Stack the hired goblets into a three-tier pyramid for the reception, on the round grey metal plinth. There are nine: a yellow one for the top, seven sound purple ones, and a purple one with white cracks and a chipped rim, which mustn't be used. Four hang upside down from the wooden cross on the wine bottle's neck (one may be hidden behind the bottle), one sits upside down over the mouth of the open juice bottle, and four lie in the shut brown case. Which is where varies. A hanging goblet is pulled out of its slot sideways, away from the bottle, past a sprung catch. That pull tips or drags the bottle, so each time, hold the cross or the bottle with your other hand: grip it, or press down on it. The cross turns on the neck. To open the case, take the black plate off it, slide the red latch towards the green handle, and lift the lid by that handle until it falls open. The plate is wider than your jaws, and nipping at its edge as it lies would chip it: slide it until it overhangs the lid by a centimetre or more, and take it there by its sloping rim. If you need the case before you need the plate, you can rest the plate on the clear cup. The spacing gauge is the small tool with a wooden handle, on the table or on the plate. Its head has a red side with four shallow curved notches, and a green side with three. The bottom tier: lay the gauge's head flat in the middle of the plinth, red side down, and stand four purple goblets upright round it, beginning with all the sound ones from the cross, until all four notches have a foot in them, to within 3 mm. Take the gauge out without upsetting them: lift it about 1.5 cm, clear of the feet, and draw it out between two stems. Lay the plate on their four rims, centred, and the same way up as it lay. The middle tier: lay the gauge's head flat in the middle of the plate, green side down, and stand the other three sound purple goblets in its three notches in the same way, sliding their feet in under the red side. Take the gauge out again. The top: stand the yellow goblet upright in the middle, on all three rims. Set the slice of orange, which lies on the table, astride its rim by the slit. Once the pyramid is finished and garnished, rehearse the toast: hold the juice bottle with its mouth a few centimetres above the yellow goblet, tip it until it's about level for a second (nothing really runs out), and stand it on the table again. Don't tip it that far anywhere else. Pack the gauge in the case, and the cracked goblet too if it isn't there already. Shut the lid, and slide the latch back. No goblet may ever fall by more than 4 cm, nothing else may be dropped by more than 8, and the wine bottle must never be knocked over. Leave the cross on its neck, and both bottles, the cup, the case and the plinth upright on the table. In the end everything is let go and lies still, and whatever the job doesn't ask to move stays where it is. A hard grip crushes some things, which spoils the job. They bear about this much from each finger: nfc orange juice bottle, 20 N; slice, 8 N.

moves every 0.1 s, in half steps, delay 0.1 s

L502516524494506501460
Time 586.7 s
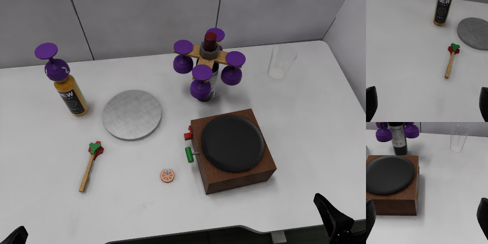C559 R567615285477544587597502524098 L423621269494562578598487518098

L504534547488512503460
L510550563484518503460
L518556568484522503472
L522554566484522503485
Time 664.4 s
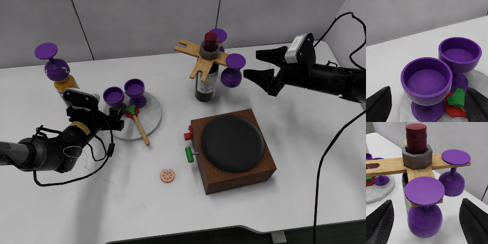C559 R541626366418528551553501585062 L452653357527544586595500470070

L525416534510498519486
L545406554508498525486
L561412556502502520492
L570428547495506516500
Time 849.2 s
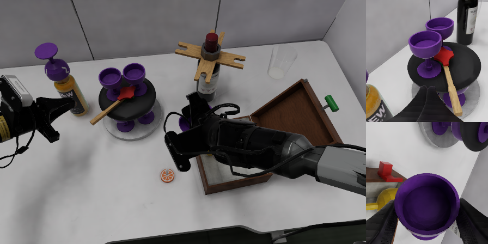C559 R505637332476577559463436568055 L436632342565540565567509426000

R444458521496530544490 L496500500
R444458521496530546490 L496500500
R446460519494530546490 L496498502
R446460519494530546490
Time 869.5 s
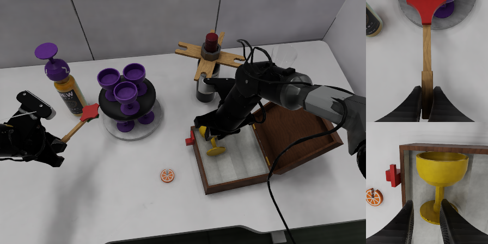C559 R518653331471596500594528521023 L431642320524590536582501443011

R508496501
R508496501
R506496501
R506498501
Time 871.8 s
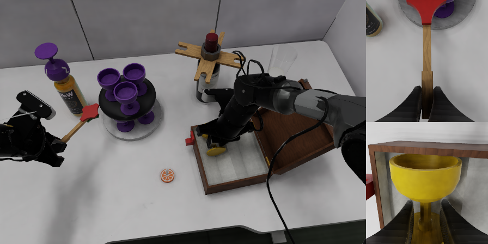C559 R520663330473596497594527521023 L431642320524590536582501443011

R496504500
R496504500
R496504498
R496504498502500504477
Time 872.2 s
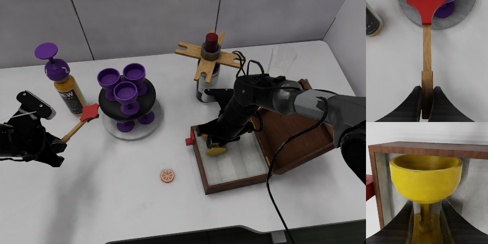C559 R520663330472596497594528521023 L431642320524590536582501443011

R498502500502500502477
R498500500500500502490
R502500500500500500491
R502500500500500500491
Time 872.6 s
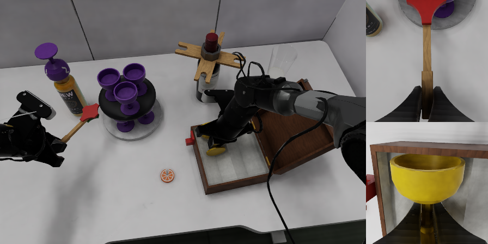C559 R519663330471596498593529520010 L431642320524590536582501443011

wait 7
R500486500
R500472500
R500452496
R501434494
R493412493508496501491
R482402494514494501491
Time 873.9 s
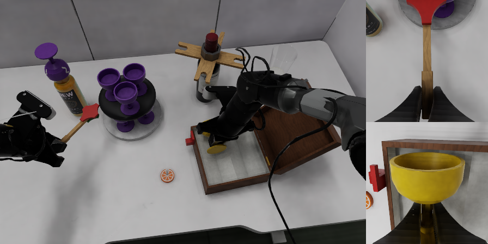C559 R519658330470595498593530520010 L431642320524590536582501443011

R459408504526488504491
R441420513536486505491
R434432520543486508491
R431436530549488511491
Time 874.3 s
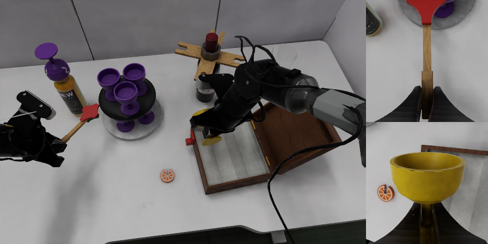C559 R513646329468594507591529530010 L431642320524590536582501443011

R436436538551490513491
R440438541551492513491
R448442541551496515491
R452444544551498517491
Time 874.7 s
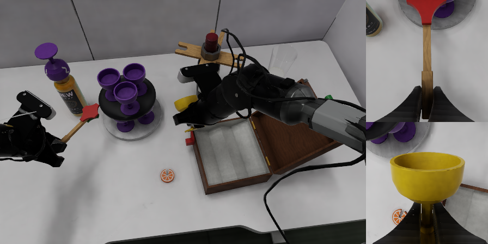C559 R503638335462588529587524542010 L431642320524590536582501443011

R458444546551498519491
R461442549550498521491
R463442551548496524491
R465440551548494526491
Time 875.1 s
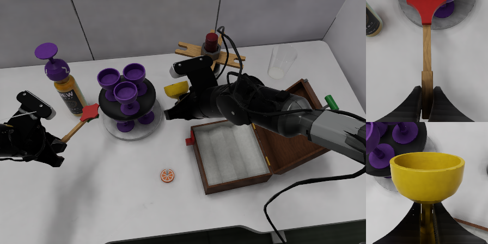C559 R498633341456576547585520548010 L431642320524590536582501443011

R466440547548490528491
R464440543546488528491
R464444539541484530491
R463448535539480530491
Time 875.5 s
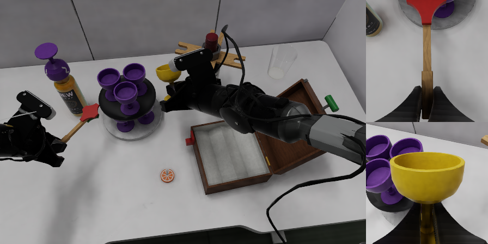C559 R493625349443553562580519557010 L431642320524590536582501443011

R455452526535474529491
R452454520536468527491
R449458513534466525491
R447458509532464523491
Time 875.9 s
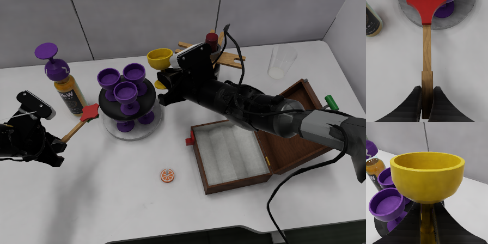C559 R487621354429532562569517570010 L431642320524590536582501443011

R443458505532462521491
R442458503534462521491
R440464501534462519491
R438472498534462519491
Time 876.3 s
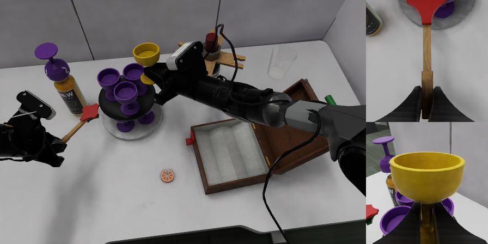C559 R479618356415516551552511584010 L431642320524590536582501443011

R433482504531468515491
R433490506525474512491
R443492507519482508491
R453494506513488507491
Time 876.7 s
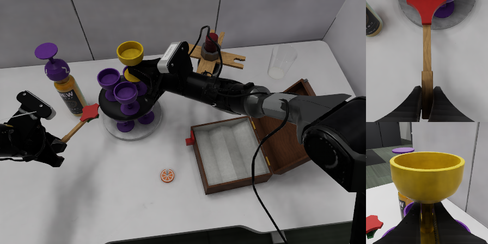C559 R470619358408504539539503592010 L431642320524590536582501443011

R460496502510490505491
R464494499508492505491
R468492499506492505491
R474494498506494503491
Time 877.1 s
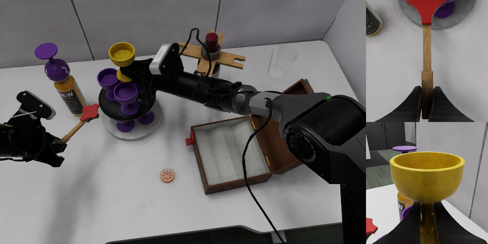C559 R466621360407502536536501593010 L431642320524590536582501443011

R478494496504494502491
R482496494502496502491
R482498494
R484496495
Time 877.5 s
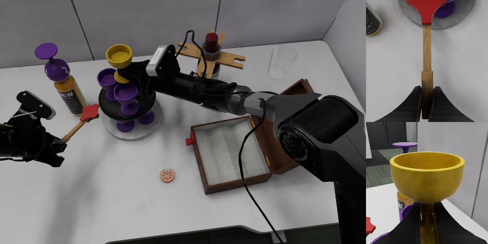C559 R464623361406502535535500594010 L431642320524590536582501443011

R486490495504496502491
R488484495504496504491
R490480495504496504491
R490480495504496504491
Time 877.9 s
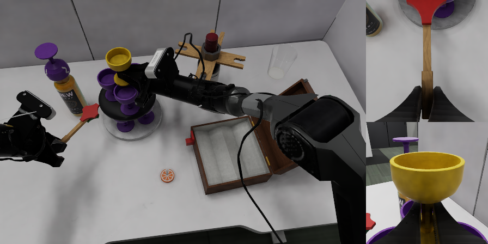C559 R463625361406503534534501594010 L431642320524590536582501443011

R490480495504496504491
R490480495504496504491
R490482495
R492490495
R496496496
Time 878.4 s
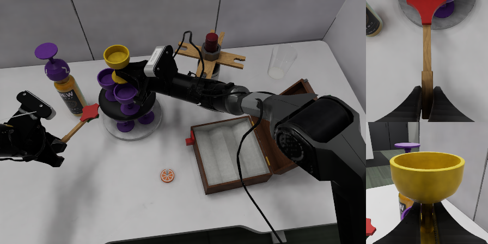C559 R462623360406501533533499594010 L431642320524590536582501443011

hold
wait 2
R502504502
R504510504
R504514504
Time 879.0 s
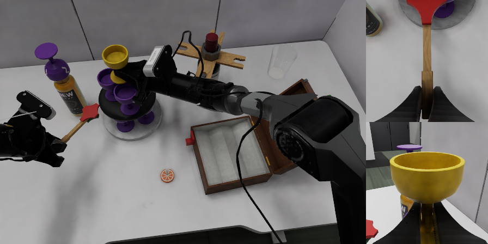C559 R462623360405500533533500595010 L431642320524590536582501443011

R504516504
R504514504
R502514504498502498491
R504510504
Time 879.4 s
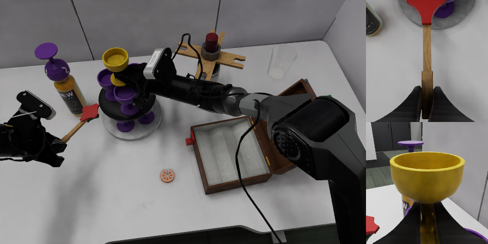C559 R461625360405500532532501595010 L431642320524590536582501443011

R504510504
R504510504
R503512506
R505510507
R505508507
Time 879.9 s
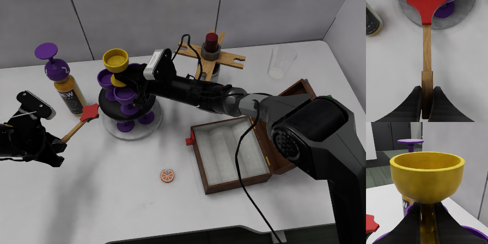C559 R461626360405501532532501595010 L431642320524590536582501443011

R505506507
R504506504
R504506504500504500514
R504504504500502500512
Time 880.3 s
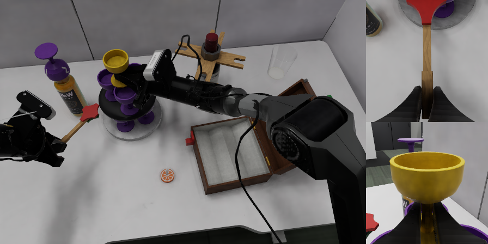C559 R461626360405501532532500595011 L431642320524590536582501443011

R504504502498502500509
R502506500
R500506500
hold
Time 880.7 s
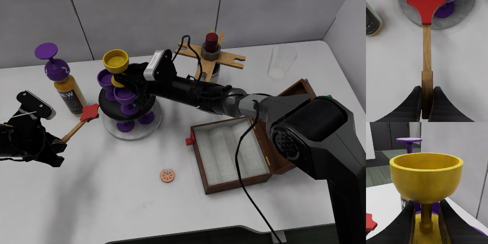C559 R462626360405501533533500595021 L431642320524590536582501443011

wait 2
R508500499
R518500498496502498500
R525498494496504498500
R531494495496504496500
